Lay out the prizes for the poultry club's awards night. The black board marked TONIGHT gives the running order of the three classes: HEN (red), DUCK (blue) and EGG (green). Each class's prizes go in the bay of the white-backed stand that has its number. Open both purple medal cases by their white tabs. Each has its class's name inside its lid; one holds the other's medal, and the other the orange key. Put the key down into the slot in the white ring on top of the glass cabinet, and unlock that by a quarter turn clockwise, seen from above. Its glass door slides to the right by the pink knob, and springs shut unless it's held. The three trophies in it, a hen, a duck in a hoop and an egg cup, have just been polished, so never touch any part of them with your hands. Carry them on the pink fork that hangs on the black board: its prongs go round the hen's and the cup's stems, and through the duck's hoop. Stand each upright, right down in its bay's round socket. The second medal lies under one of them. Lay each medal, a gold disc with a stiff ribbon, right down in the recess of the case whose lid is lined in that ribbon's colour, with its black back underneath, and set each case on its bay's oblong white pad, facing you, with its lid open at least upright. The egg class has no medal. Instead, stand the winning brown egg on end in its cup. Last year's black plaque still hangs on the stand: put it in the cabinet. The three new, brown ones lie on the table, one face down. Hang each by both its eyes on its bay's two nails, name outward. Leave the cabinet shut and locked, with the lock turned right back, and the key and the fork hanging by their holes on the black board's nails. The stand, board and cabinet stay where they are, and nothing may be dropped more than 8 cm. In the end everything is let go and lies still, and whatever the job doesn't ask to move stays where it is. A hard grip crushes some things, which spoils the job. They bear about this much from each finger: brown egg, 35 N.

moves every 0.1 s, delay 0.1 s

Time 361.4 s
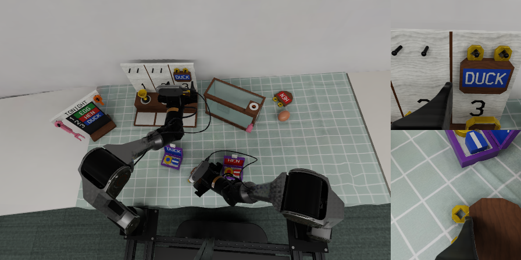C566 R483712293447574542562500579062 L470665370507520598600499493086

R500500499500500500460
R500500499500500500460
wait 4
L502480492505505500500
L504460483512511500500
L508448474516516500500
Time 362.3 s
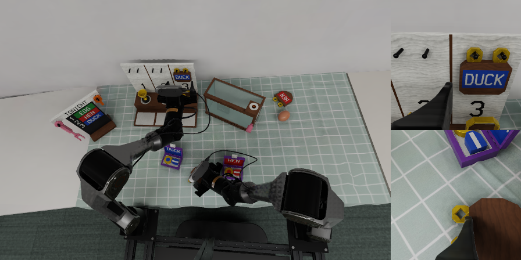C566 R483712293448574542562500578062 L470662369510518598600499490086

L510446470518519500500
R500490500 L511452465517520500500
R501480500 L512457461515520501500
R505462509500504505490 L514463455514521501500
R507449517500509511490 L515468451513522502500
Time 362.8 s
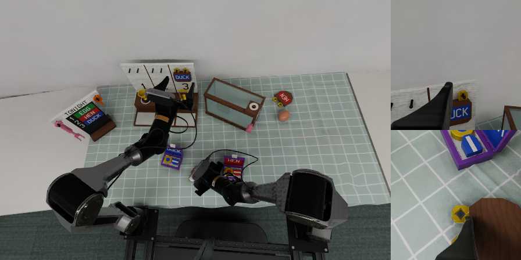C566 R483709294448574543563499578062 L474641354536495593593504465086

R514441529500514521490 L516476447511522503500
R521439535500518527490 L516482444510522504500
R525439533498518532490 L516490441508523505500
R524435529499515535490 L516496438507523506500
R524435519497511537490 L515505436505523507500
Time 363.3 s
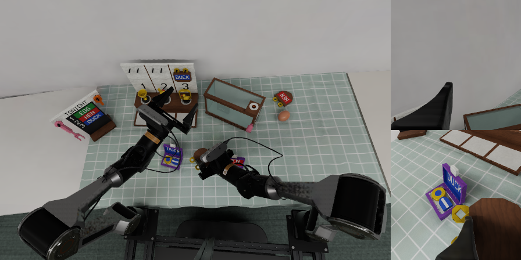C566 R489686306438555556576521562062 L479632331563484576577515439086

R523437510496507537490 L514511435504523509500
R522441498494502536490 L512519435502522510500
R522444490492499536490 L511525434501522511500
R521451480490494534490 L509534434500521513500
R520456472488491532490 L508540434499520515500
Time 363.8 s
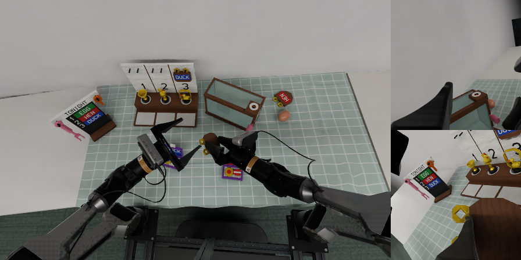C566 R499661309424524561560562550062 L484637303586489550551528419086

R517465462485487528490 L514534455498515512500
R516472456484484525490 L520525476498509508500
R504483466487486517490 L515513494498503504500
R493490478491489511490 L506509504498499503500
R492495491495494505490 L501507506497498502500
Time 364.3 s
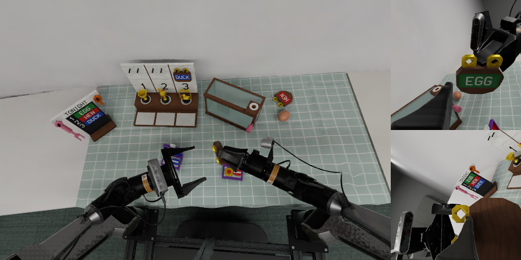C566 R504649296411504546526587542062 L489645286594498533532535412086

R495498497498498502490 L500506506497498502500
R496499499 L500506506497498502500
R496498499 L500506506497498502500
R497498501 L500505506497498501500
R497499501 L500505505497499501500
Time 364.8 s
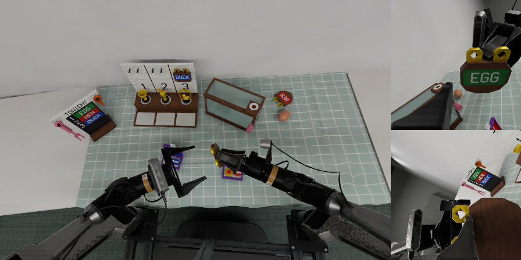C566 R503648295410503543522589539062 L488646286594499534532535412086

R498499502 L500505505
R498499501 L500504505498499501500
R498499501 L501504504
R499499501 L501504504
R499499501 L501504504
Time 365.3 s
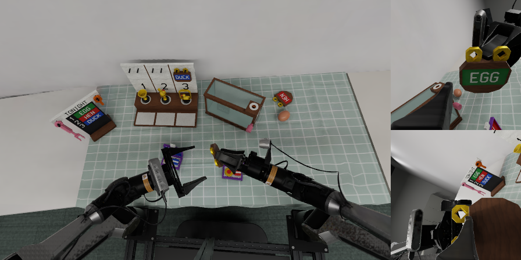C566 R502648295410503543522589540062 L489646286594499534532535412086

R499499501 L500503504
R499499501 L500503505
L500503505
R499499501 L500503504
R499499501 L500503504
R499499501 L500503504
L500503504
L501503504
L501503504
L500503504
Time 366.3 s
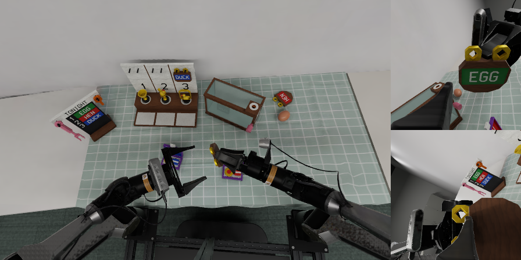C566 R502648295410502543522589540062 L489646287594499534532535412086

L500503505
L500503504
L501503504
L500503504
L500503504
R499501501 L500504504
L501503504
L501503504
L500503504
L500504505
L500503505
L500503504
L500503504
L500503504
L501503504
L501503504
L500503504
L500503505
L500503504
L500503504
L500503504
L507504507
L513505509497499500500
L515505511
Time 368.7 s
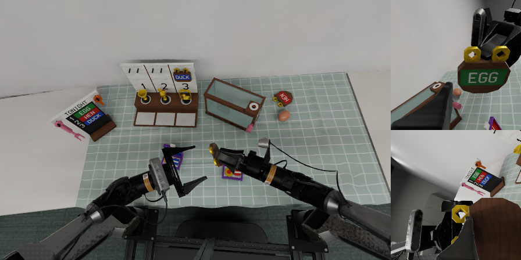C566 R502648295410503543522589540062 L490647287594500533532534411086

L510503511
L508503511
L508503510498498500500
L509503510
L510502510
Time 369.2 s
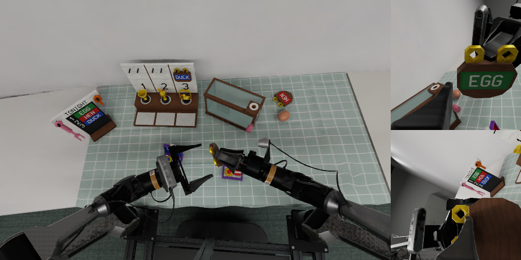C566 R502648295410503543522589540062 L493648289594500534532533411086

L510501509
L510501508499500499500
L507501507
L504499505
L503499504
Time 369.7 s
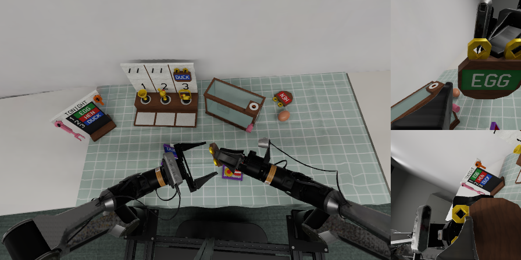C566 R502648295410503543522589540062 L496649291594500534532532411086

L502499504
L502499504
L502500504
L502500504
L502500504
L502500504
L502500504
L502499504
L501499503
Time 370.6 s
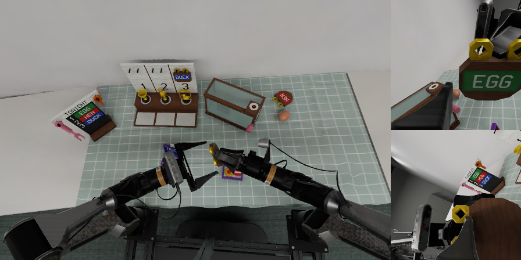C566 R502648295410503543522589540062 L497649291594500534532531411086

hold
hold
hold
L502500501
L504499502
L506498502
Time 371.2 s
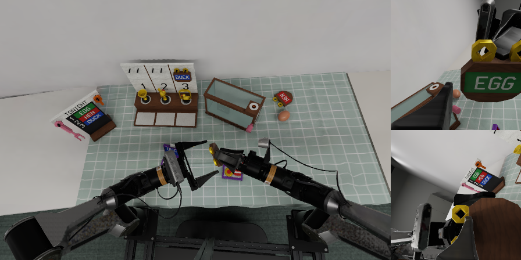C566 R502648295410503543522589540062 L497649292594500534533531411086

L506498502
L506499502
L506501502500499500500
L505502501
L502502501
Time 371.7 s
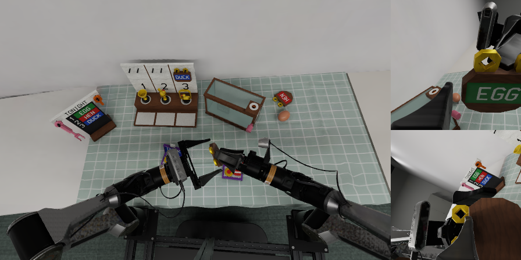C566 R502648295410503543522589540062 L500648292594499534533531411086

hold
hold
hold
L501501500500500501460
L501501500500500501460
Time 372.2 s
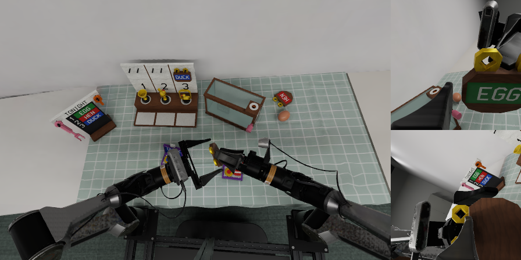C566 R502648295410503543522589540062 L500648293594499535534531411079

L501501500500500501460
L500501500500500501460
L500502500500500501460
L500502500500500501460
hold
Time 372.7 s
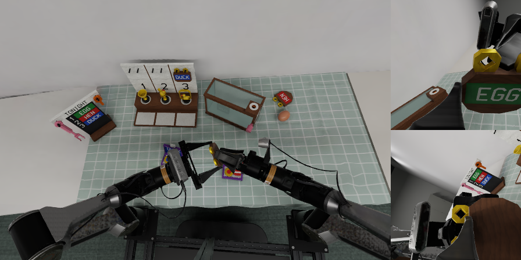C566 R502648295410503543522589540062 L500648292594499535533531411069

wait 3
R500500500500500500524
R500500500500500500524
R500500500500500500520
hold
L500498499
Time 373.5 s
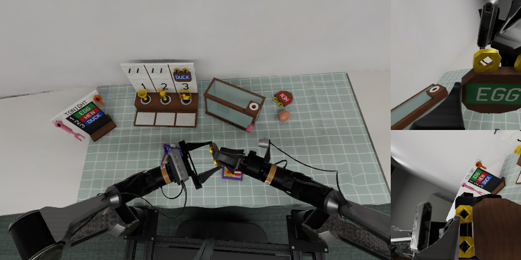C566 R502648295410502543522589540085 L500649293594500535533531411069

L500498499
hold
hold
L500498500
hold
L500498500
L500498500
L500498500
L500498500
L500498500
hold
L500498500
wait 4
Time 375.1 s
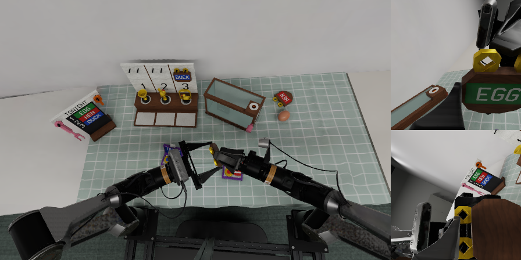C566 R502648295410502543522589540085 L500648292594500535533531411069

hold
R516501493
R532501486
R542501492502504497500
R544502501503508495500
R545500527506519489500 L489500497
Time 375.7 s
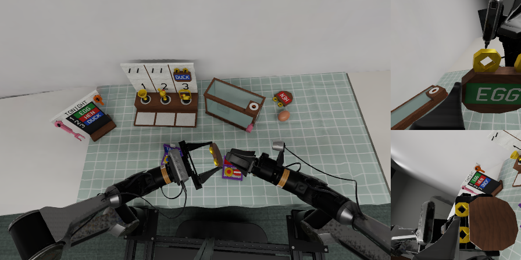C566 R511646294412501547523588541085 L500648292594500535533531411069

R547499548507529485500 L477501494499499500490
R550499557506534482500 L474502510497494501490
R554497558505535482500 L477504525495490502490
R557498550502534482500 L478505548493483502490
R558499542499532482500 L477504563492479502490
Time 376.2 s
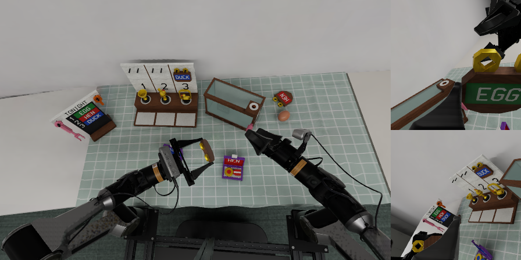C566 R530646312436512576555576534085 L493648297591500542540529413069

R558503531495529482500 L472507571490476502490
R557505523492526483500 L468509573489475502490
R553508513489523484500 L462511570489475501490
R550510506487520484500 L458512568489476500490
R545512497484517485500 L452513565489476500490
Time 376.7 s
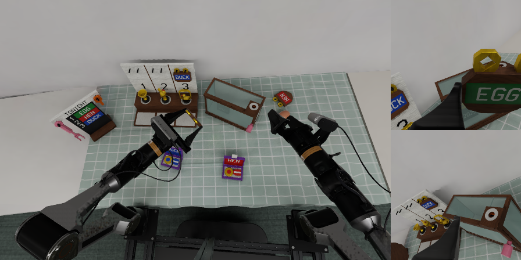C566 R551647323472531591579561503085 L482649326573508568565522428069

R541513491482514486500 L449514562489476499490
R532514483479509489500 L444516558489476499490
R525515477478506490500 L441517555489476498490
R517514471477501491500 L436518551488476497490
R512514467477498492500 L434518547489476496490
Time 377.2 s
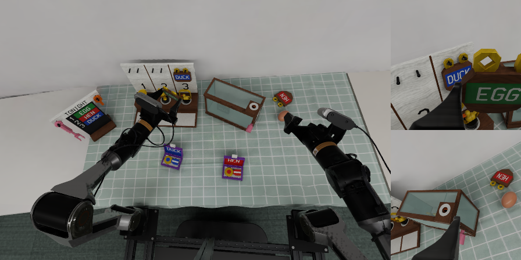C566 R565652319493557582587543477085 L461654352546518587586513451069

R504511462477494494500 L431519542489476496490
R497510458476491496500 L429520538489476496490
R497506469484494498500 L428522533490477495490
R499503481491497499500 L429523530490478495490
R501501492497500500500 L449523528493484496490
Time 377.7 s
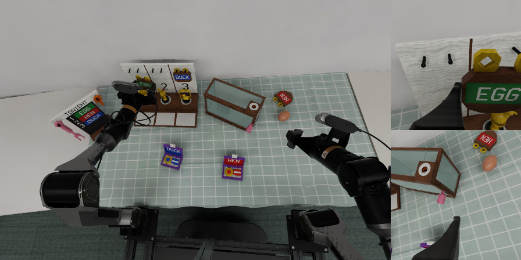C566 R565655306491578562592530475085 L434662371517529594598504481069

R501500496 L470521527495490497490
R501499497 L487515517497496498490
R502499497 L496508508
R501499497 L498503502
R501500497
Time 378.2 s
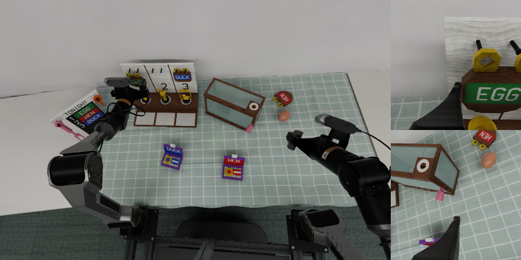C566 R565655305491579561592529475085 L423669379507534594600499493069

R502500497 L500501501
R501499497
R501500497
R502500497
R501500497
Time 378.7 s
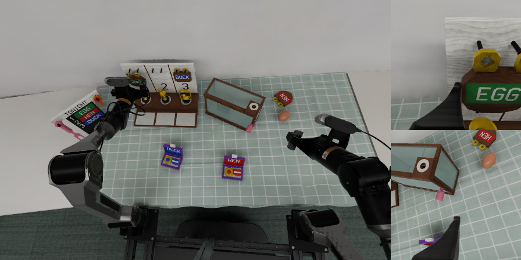C566 R565655305492579561592529475085 L423669380507534594600499493069

R501500497
R502500497
R501499497
R501499497
R501500497
R501500497
R501500497
R501500497
R501500496
R501500496
R501500497 L500499501
R501500497 L499499502
R501500497 L499499502501499500490
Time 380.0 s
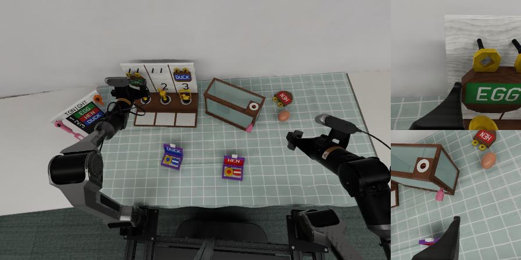C566 R565655305492579561592529475085 L423669380507534594600499493069

R501500497 L499499502
R501500497
R501500497
R501500497
R501500497 L499502501
R501500497 L500502501
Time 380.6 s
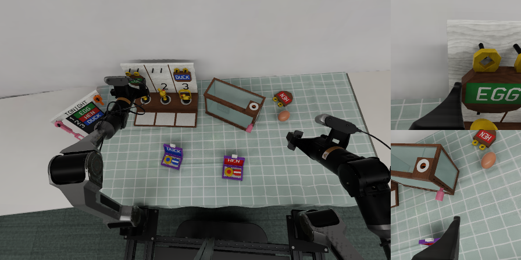C566 R565655305492579561592529475085 L423668380507534594600499493069

R501500497
R501500497
R501500497
R501500497
R501500498
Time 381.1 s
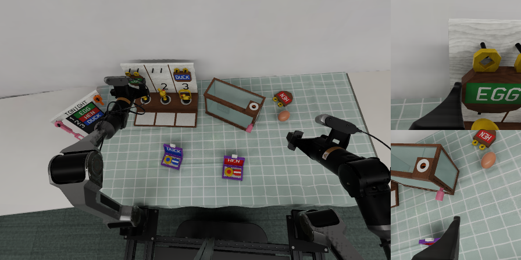C566 R565655305492579561592529475085 L422669380506534594600499494069

R501500498
R501500498
R501500498
R501500498
R501500498 L501499501
R501500498 L502500502
R501500498 L502500502
R501500498 L502500501
R501500498 L503500500
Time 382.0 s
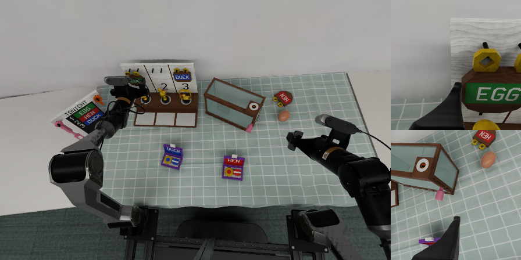C566 R565655305492579561592529475085 L422669381506534594600499494069

R501500498 L503500500
R501500498 L503500500
L503500500
L503500500
L503500500
L503500500
L502500500
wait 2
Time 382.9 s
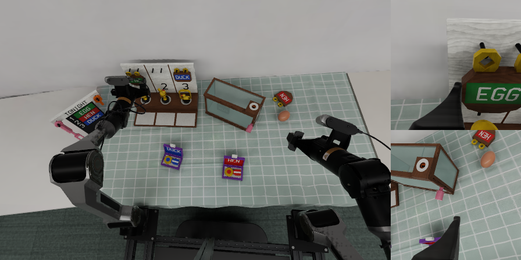C566 R565655305492579561592530474085 L423669381506534594600499494069

hold
L500500501
L500500503
L500500504
L501500504
L501501503
L500501503
L500501504
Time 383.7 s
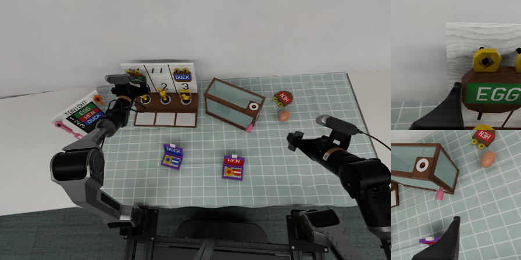C566 R565655304492579561592530474085 L423668382506533594600499494069

L500501504
L500501502
hold
hold
hold
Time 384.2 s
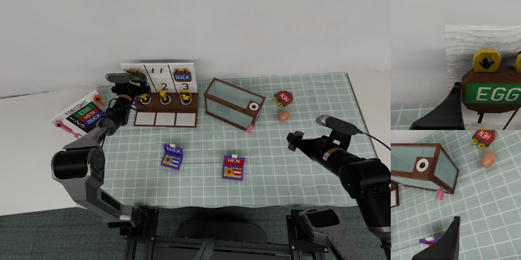C566 R565655304492579561592530474085 L423668384506533594600499494069

hold
hold
L500501502
L500501505
L500501506
L500502505
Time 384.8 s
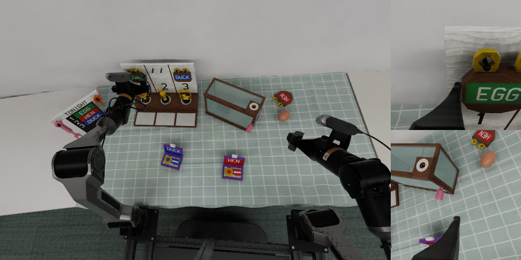C566 R565655304492579561592530474085 L423668385506533594600499494069

L500502503
L500502501
L500503500
L500503500
L500502500500501500518
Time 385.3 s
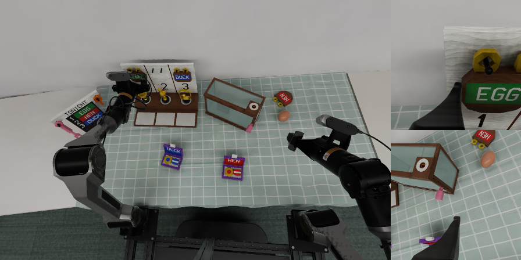C566 R565655304492579561592530474085 L423669386506534594600499494069

L500502500500501500518
L500501500500501501515
hold
hold
hold
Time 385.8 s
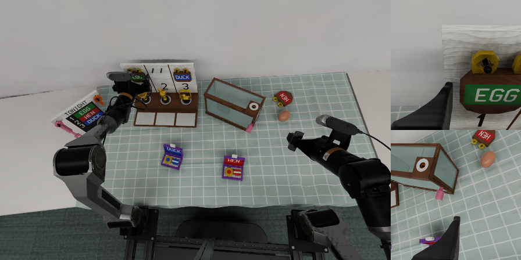C566 R565655304492579561592530474085 L424669386507534594600500493086

hold
hold
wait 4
R503498519496505500500 L499496489
R507496538492511499500 L499493478
R508497554490516498500 L499485467
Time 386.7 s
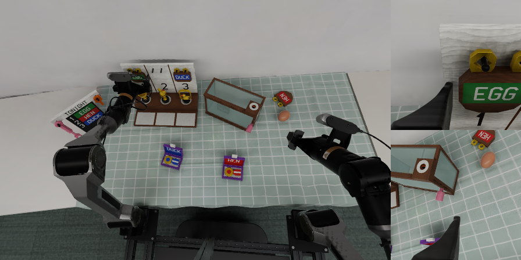C566 R565654307492580560591530472085 L424669384507534594600500492086

R511502561490518496500 L498477462
R510509563491518495500 L498481473
R508514564491517495500 L498491485
R507521564492517494500 L499500493
R507526564493517493500 L499503495
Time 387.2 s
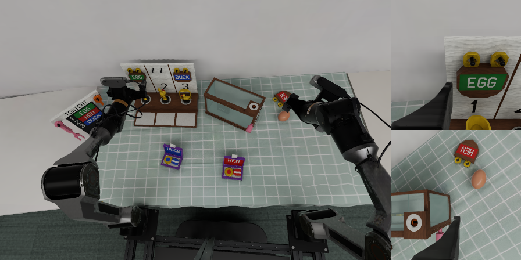C566 R569658332509588546581520445085 L424662375508532594600500492086

R506534562494517493500 L499503496
R506539561495517492500 L499502496
R505545559497517492500 L499502496
R505550557497517491500 L498502496
R505557553499516490500 L498501496
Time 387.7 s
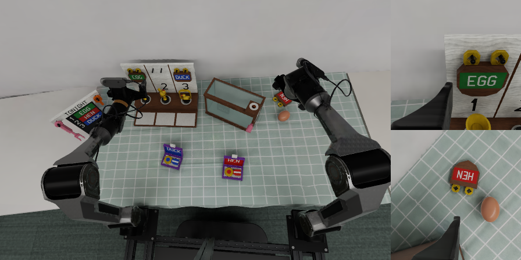C566 R572675357527590534567508426085 L424663375508532594600500492086

R505562550499516490500 L499501496
R508558538500512491500 L499502496
R511550529500508493500 L499501496
R509529516501504495500 L499501496
R504511510502501497500 L499501497
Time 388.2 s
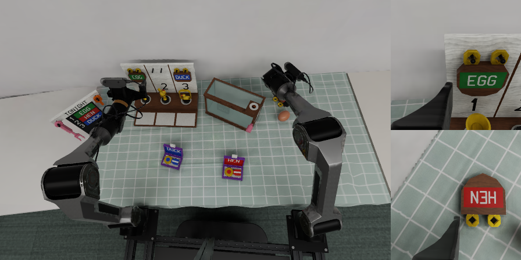C566 R574699373541588525552499415085 L423663375508532594600500492086

R503500507 L499502497
R502497507 L498501497
R501498506 L498501496
R501498506 L499501496
R502499505 L499501497
R502499505 L499501497
R501499505 L498501496
R502499505 L499501497
R502499505 L499501497
R501499505 L499501497
R502499505 L498501497
R502499505 L498501497
R502499505 L499501497
R507508508 L499501496
R511516510 L499501497
